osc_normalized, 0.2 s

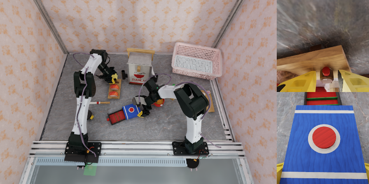R 240 2 27, -26 72 -64, 94 33 0, 78. L 460 164 29, -20 -46 -87, 93 -37 -1, 26. Camera -165 -1 939, 50 -1 -86, 0 -100 1

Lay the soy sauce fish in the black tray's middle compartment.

[0.000, 0.000, 0.000, 0.000, 0.000, 0.000, -0.48, 0.002, -0.002, -0.001, 0.000, 0.000, 0.000, 0.41]
